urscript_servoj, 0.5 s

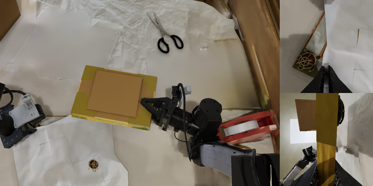R joints 0 88 21 52 -58 78, 322 -165 134, 51 85 -14, -8 -12 -99, 17. L joints -14 90 48 -31 27 44, 281 157 47, 15 -51 -85, -90 -42 9, 8. Camera 5 -12 857, 43 -18 -89, -8 -98 16
servoj([0.0023, 1.5353, 0.3741, 0.9136, -1.0148, 1.3651]) # right
rq_move(208) # right
servoj([-0.2508, 1.5672, 0.8455, -0.5361, 0.4647, 0.7722]) # left
rq_move(232) # left

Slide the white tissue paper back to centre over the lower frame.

servoj([0.0023, 1.5353, 0.3741, 0.9123, -1.0148, 1.3651]) # right
rq_move(255) # right
servoj([-0.1973, 1.8311, 1.2127, -0.7993, 0.5553, 1.0834]) # left
rq_move(255) # left
